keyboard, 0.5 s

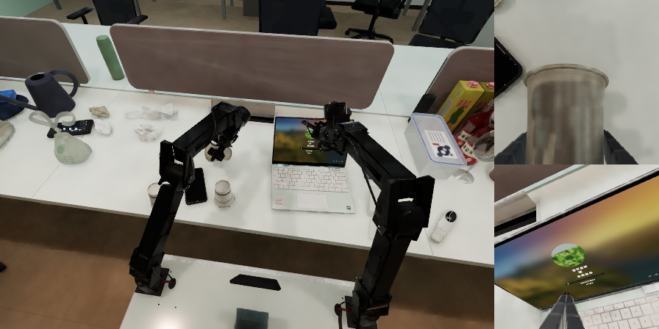R 255 618 679, -2 67 74, 88 37 -31, 0. L -104 725 694, -29 92 27, 45 -12 88, 59. Camera 810, 0 76 65, 100 0 0

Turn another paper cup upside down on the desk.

L> d2 r6 s4 k8 q4 l19 x1
